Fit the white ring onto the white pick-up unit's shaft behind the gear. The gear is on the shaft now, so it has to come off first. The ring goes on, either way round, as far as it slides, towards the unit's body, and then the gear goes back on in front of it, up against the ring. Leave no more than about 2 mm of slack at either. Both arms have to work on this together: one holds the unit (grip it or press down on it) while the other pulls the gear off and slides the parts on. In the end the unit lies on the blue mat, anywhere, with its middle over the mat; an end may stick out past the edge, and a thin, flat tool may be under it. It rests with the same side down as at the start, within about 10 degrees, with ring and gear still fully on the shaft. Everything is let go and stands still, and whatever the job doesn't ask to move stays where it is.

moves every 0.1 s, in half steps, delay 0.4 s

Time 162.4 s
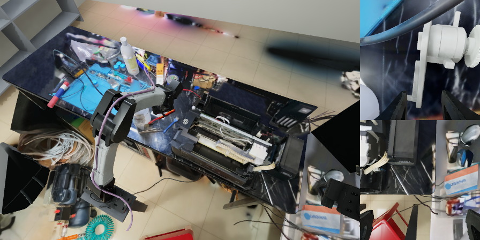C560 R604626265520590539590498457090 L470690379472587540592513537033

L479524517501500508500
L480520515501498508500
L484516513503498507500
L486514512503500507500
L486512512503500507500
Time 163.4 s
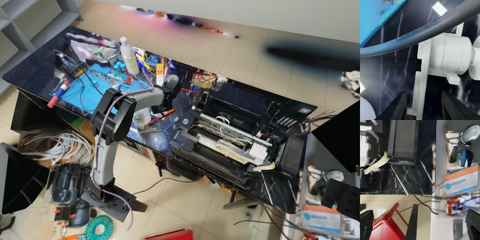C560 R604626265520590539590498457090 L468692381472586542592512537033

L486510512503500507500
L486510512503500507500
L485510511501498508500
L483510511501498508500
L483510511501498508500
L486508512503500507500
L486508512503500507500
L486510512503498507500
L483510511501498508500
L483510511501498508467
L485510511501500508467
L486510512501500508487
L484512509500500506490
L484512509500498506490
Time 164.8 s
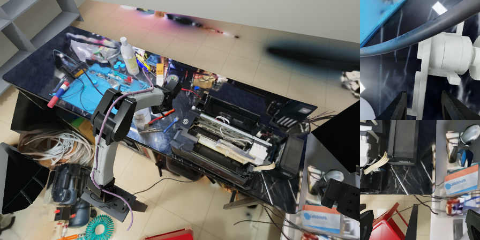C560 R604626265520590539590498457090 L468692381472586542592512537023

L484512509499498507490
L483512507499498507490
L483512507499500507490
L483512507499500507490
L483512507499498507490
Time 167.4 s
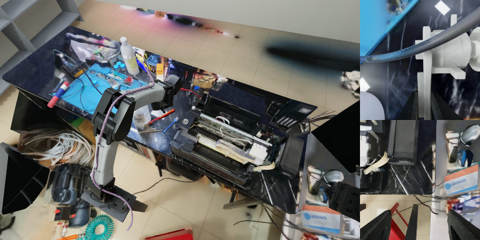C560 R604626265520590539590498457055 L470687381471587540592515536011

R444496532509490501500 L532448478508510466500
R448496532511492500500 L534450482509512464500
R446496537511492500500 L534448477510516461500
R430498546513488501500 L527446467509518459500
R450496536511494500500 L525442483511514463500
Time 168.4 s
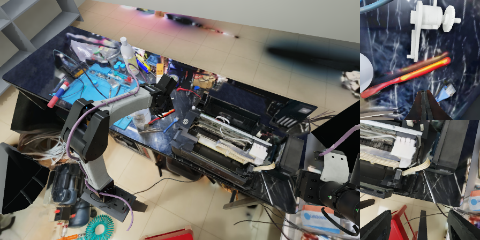C560 R582626276509587548597503476055 L478674368504591541596484525000

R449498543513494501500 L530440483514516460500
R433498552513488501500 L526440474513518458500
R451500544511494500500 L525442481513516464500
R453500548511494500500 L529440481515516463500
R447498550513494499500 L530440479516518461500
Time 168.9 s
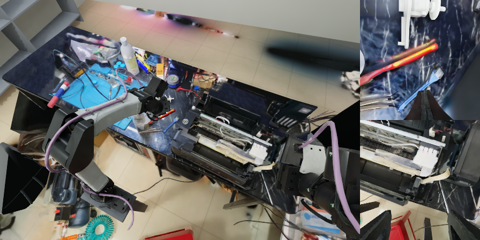C560 R570625283504584554599505485055 L478671362522589541593469519000

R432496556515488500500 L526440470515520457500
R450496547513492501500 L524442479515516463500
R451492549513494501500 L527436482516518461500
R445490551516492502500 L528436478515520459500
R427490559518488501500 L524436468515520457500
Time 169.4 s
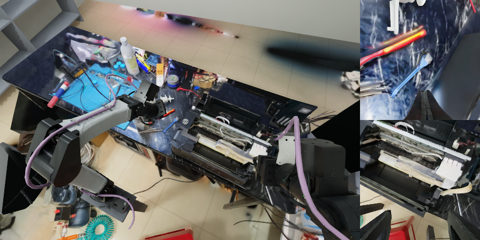C560 R557625290497581559600506496055 L478668356537584539588454515000

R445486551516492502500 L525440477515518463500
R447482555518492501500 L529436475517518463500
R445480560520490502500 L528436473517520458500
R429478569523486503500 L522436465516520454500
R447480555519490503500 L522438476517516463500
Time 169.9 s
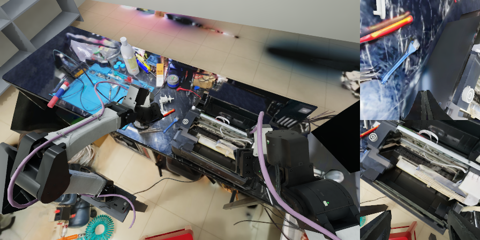C560 R545627297490579561600507507055 L478664350553576537579440510000

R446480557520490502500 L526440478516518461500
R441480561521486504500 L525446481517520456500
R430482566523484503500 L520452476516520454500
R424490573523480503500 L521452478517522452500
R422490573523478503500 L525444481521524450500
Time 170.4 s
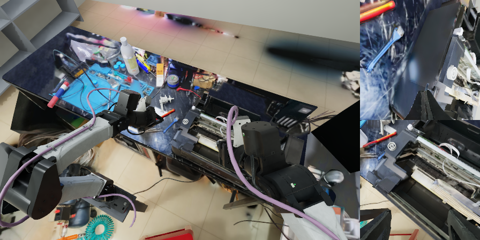C560 R534629305485576564599507515055 L479661344567566534569428504000

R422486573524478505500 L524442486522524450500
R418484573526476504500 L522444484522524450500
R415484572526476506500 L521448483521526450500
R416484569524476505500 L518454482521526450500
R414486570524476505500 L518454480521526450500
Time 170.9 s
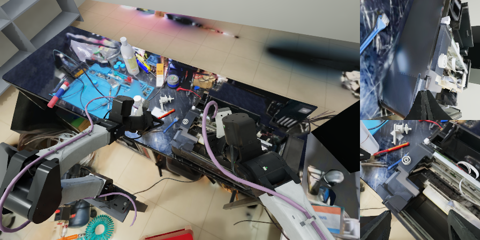C560 R523632315478571567597506525055 L479662341580552530554416501000

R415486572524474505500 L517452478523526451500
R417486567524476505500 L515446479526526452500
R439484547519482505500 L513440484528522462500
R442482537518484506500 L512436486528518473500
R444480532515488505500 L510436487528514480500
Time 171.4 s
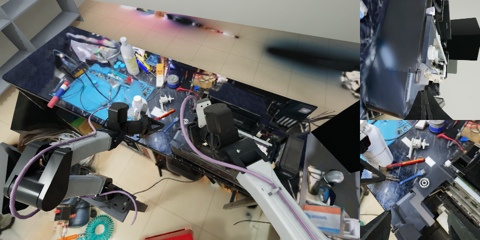C560 R509635327469565569593505537055 L480663338592532524533405499000

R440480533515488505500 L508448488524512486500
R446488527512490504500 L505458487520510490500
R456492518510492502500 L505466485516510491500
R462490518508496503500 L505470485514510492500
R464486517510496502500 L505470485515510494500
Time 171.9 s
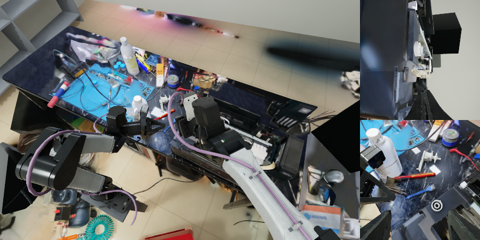C560 R500636334462561570589504545055 L481660338597516520518402494000

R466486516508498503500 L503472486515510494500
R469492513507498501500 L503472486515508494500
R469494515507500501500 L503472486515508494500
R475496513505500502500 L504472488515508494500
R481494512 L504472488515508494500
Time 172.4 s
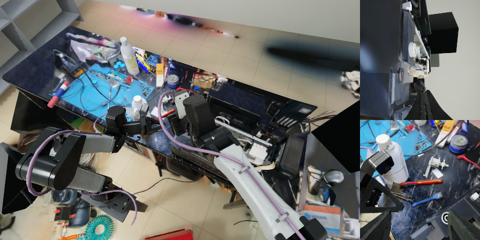C560 R493636336459559569587504548055 L481659338597515520517402493000

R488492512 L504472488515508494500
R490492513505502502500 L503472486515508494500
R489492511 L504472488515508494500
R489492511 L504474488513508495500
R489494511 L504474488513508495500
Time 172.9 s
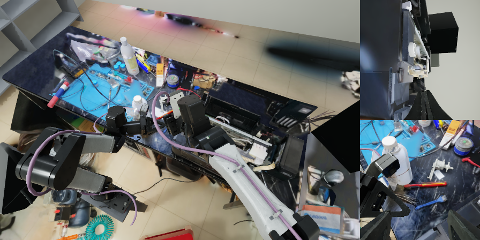C560 R490636336458559569587504550055 L481659338597515519517402493000

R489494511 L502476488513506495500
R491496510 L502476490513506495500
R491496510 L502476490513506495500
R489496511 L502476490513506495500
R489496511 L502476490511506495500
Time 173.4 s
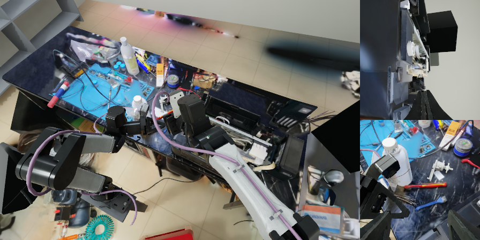C560 R490636336458558569587504550055 L482659337597514519516402492000

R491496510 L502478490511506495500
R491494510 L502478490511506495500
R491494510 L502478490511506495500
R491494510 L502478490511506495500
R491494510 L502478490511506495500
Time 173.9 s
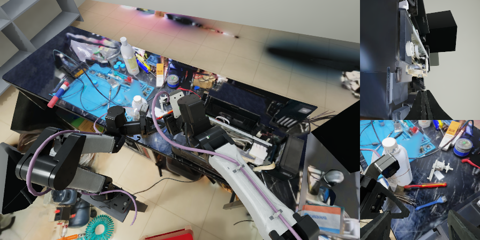C560 R490636337458558569587504550055 L482659337597514519516402491000

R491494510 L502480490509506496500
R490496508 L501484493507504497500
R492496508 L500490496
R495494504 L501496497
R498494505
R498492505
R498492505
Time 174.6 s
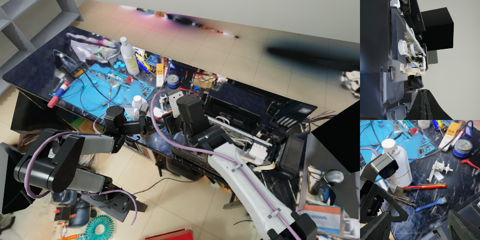C560 R489636337458558570587503550055 L482656336598512517514402487000

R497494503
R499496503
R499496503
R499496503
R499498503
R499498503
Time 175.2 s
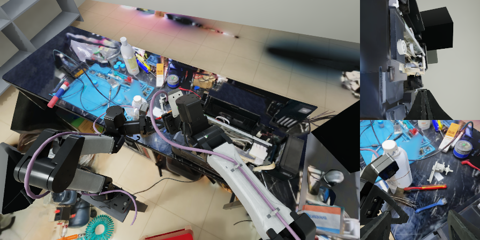C560 R489636337458558570587503549055 L482656336598511517514402487000

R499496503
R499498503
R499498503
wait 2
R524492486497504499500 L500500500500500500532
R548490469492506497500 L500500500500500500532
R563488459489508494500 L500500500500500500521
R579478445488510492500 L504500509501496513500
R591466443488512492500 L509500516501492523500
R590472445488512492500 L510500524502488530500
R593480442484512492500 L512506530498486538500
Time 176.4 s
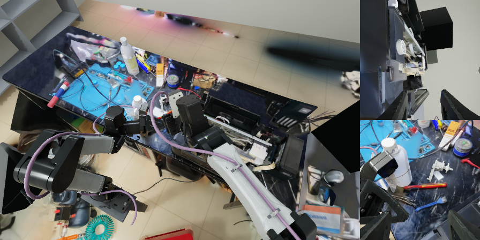C560 R490637336459559569587503549055 L482656336598511517513402486031

R593492437480512489500 L510526528492482542500
R587500438480510489500 L506532526490482543500
R587498433480510489500 L504532526491482545500
R590496430480510489500 L501528528493482546500
R585496434480510489500 L501522528496484543500
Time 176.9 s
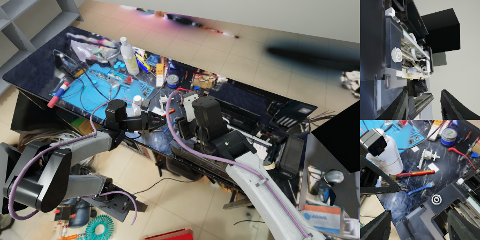C560 R503631329465564569590503544055 L484652339596521521524404483031

R586494432480510489500 L498522527497482545500
R587496429479508487500 L498524527496482547500
R584500431479508487500 L497522525497484545500
R561504444485504489500 L495526535497482549500
R536508457488500492500 L490536539494480554500
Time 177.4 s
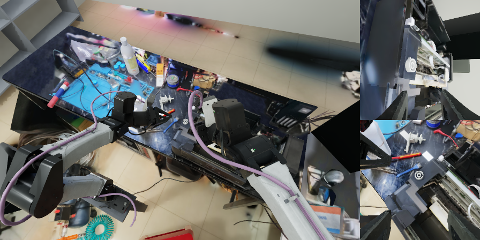C560 R517628321472571565593503537055 L487653343587541527546412488031

R521512467491498493500 L485546554493478561500
R517514473491498495500 L477552566494476563500
R515510474493498494500 L467560572495476565500
R514508477493498494500 L460564571495478567500
R514508477494498496500 L459562569495478567500
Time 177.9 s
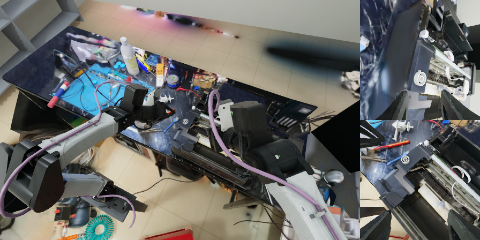C560 R526626315478575562595501532055 L489653348572560534566425492031

R514506477494498496500 L459558567495480567500
R515506479494498496500 L456558566497480566500
R512506478494498496500 L454558560496480569500
R513506479494498496500 L448566552496482564500
R513504479496498495500 L446570546495484561500
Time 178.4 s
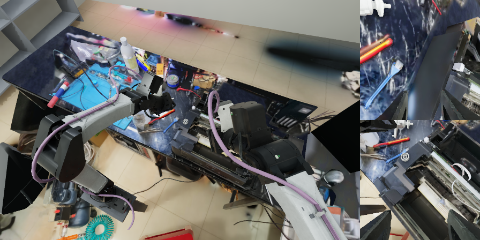C560 R527626314478576561595501532055 L488660363545580540586450503031

R513504479496498495500 L440576532495486550500
R513504479496498495500 L443572524496490543500
R514504481496498495500 L446564516497492534500
R516504480496498495500 L459546511498496527500
R514504481496498495500 L462544512497496523500
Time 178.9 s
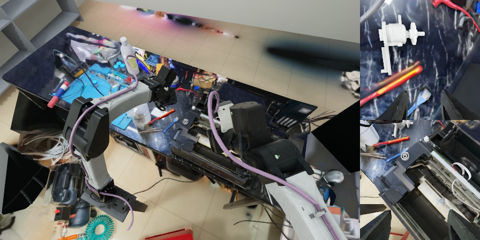C560 R527627314479577561595501532055 L484670375515589543597478513031

R513504479 L461546510497494523500
R513504479 L460550508496494521500
R514504481 L462548507496494521500
R516504480 L463546505495496519500
R513504479 L464544506495496519500
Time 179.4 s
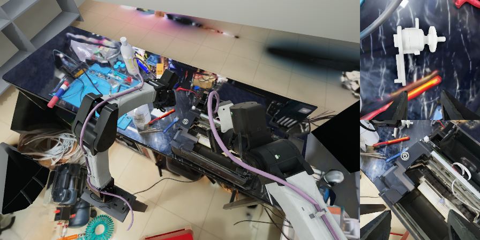C560 R527627314479577561595501532055 L480676378504590543598488515031

R513504479 L463544505495496519500
R513504479 L463546505495496519500
R516504480 L466540501495496519500
R514504481 L469536498494496518500
R512504482 L471530497494496518500
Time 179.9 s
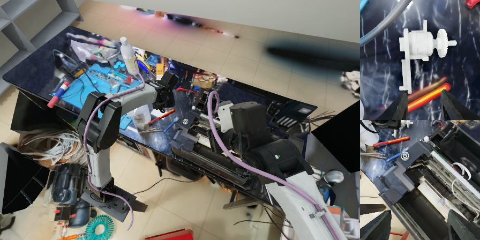C560 R527627314479577561595501532055 L478680379501590544598492516031

R512502482 L472530496494496516500
R512502482 L472530496494496516500
R511500485 L472530496494498516500
R511500485 L472528496494498516500
R511498485 L472528496494496516500
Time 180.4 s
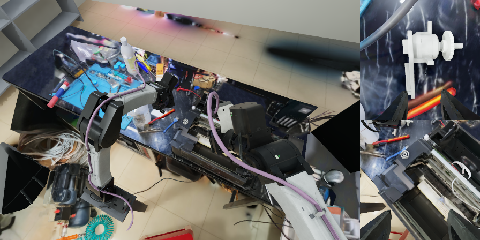C560 R527627313479577560595501532055 L477682380499590544598493517031

R511498485 L472528496494496516500
R511498485 L472528496494496516500
R511498485 L472528496494496516500
R511498485 L472528496494496516500
R510500487 L474528496494496516500
R508502492 L476524495495498513500
R507504495 L481512497496498510500
R505506496 L486504497499500507500
R505506496 L488504496498500505500
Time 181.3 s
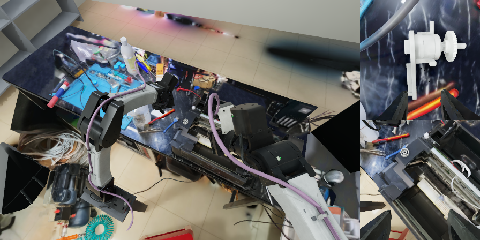C560 R528627312479577560594500533055 L477683380497590543598495517031

R505506496 L490504496498500505500
R505504496 L490504496498500505500
R505504496 L490504496498500505500
R505504496 L490504496498500505500
R505504496 L490504496498500505500
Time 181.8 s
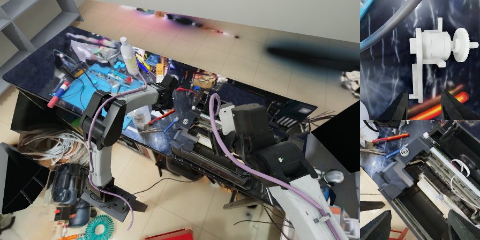C560 R528627312479578560594500533055 L475685380494590543598498518031

R503502497 L490504496
R504502498 L490504496
R504500498 L491504495
R504500498 L494504496
L496504495
L498502496
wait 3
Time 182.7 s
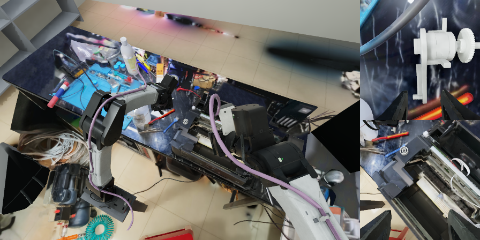C560 R528627312479578559594500533055 L474685380492590542598500518031

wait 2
L500512504
L498524510498498501500
L498524510
L498526516
L504518520503498497500
L506514524505498496500
L507512523507498495500
L509512522507500495500
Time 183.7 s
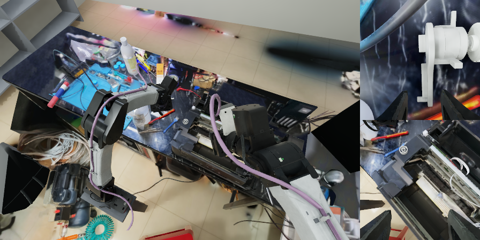C560 R528627311480578559594500533055 L473689379490591539598503518031

L510506520507500495500
L508508518505500496500
L508512518
L507512517
L509506516
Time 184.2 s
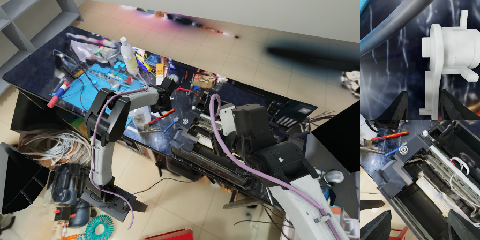C560 R528627311480578559594500533055 L472692381490591539598503519031

L511500515505500496500
L510500513
L510500513
L510500513
L510500513
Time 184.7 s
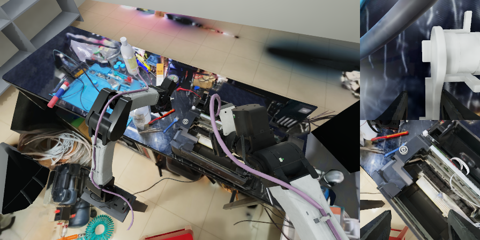C560 R528627311480578559594500533055 L472694382490591540598503520031

L510500513
L510500513
L509500511
L506500508
L504500505
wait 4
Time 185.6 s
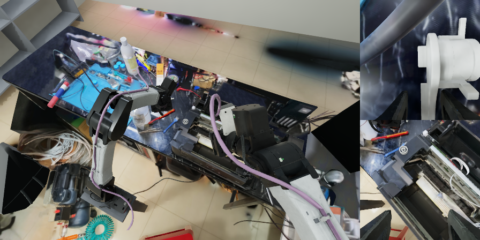C560 R528627311480578559594500533055 L472694383490591541598502520031

L503500501499500498468
L503500501499500498468
L501502497499500498488
L500500496497500499490
L500500496498502501490
L500500496498502501490
hold
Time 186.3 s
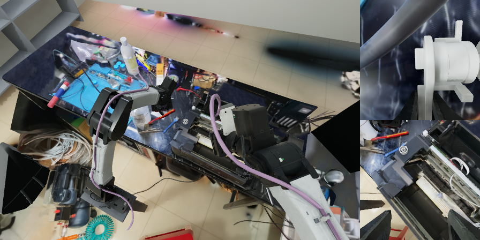C560 R528627311480578559594500533055 L473694384491590542598501520011

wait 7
L503486497
L507470497
L514454498
L520442500
L527434502504502490490
L532430498506502482490
L546426490506508467490
L561414490509512453490
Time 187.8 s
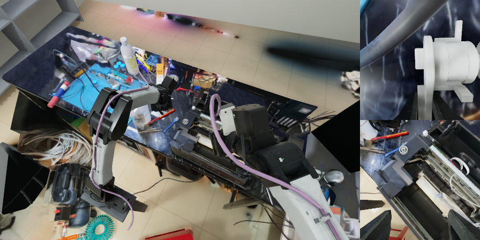C560 R528627311480578559594500533055 L472692383489591539598503519011

L568408487511514443490
L569412484511516439490
L561416470511518437490
L550416460510518435490
L535410449512516434490
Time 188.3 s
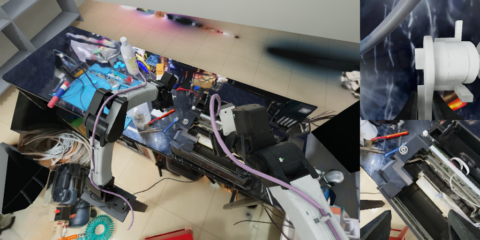C560 R528627311480578559594500533055 L477686381501593537598492515011

L531402444514516434490
L530412464515512446490
L530412464515514446490
L528412458516514444490
L521426461513512453490
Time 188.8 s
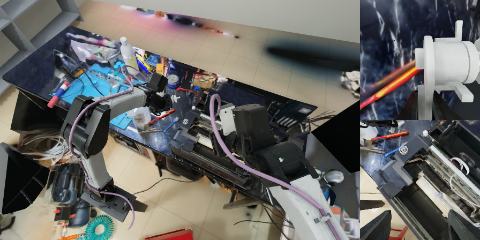C560 R528627311480578559594500533055 L482678370533588534592463508011

L520418455513514449490
L524408453516516444490
L520422459513514453490
R475506519506496504500 L518418456513514453490
R452510535511492506500 L523414456514514451490
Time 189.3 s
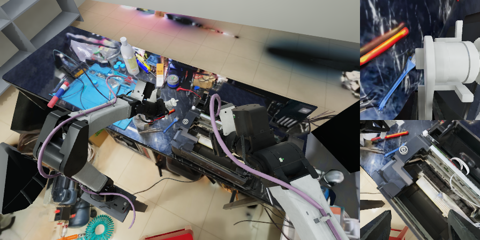C560 R528627311480578559594500533055 L483670359556577532581441502011

R441512546515490509500 L517422452512514452490
R426524557515488509500 L516428454512514450490
R418534562513488510500 L517434463515516448490
R421538559511488511500 L515444468514516451490
R418534562514488512500 L514448472516518450490
